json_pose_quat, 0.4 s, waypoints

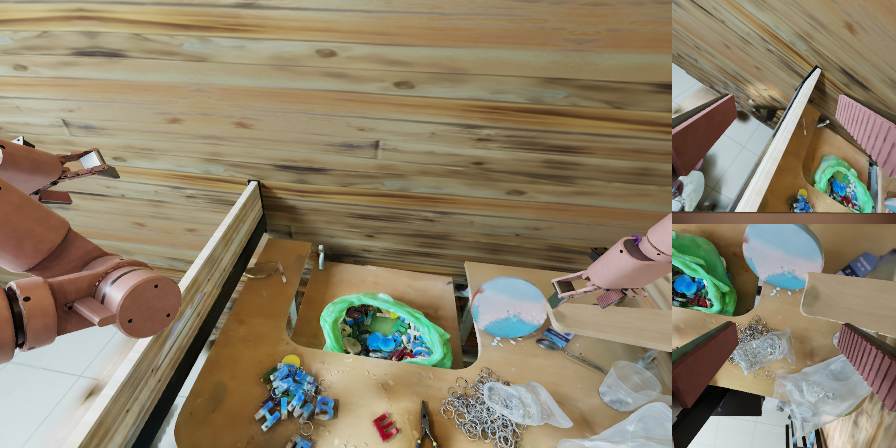R 431 -446 265, 27 -1 -96, 0 -100 1, 81. L 527 407 462, 79 -1 -62, 28 -88 37, 81. Base. Camera 57 0 743, 79 -1 -61, -1 -100 0
{"right": {"position": [0.431, -0.446, 0.265], "rotation": [0.005, 0.991, -0.001, 0.134], "gripper": 0.081}, "left": {"position": [0.527, 0.407, 0.462], "rotation": [0.110, 0.872, 0.216, 0.425], "gripper": 0.081}, "base": [0.000, 0.000, 0.000]}

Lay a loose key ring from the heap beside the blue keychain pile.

{"right": {"position": [0.431, -0.446, 0.264]}, "base": [0.017, -0.003, 0.008]}
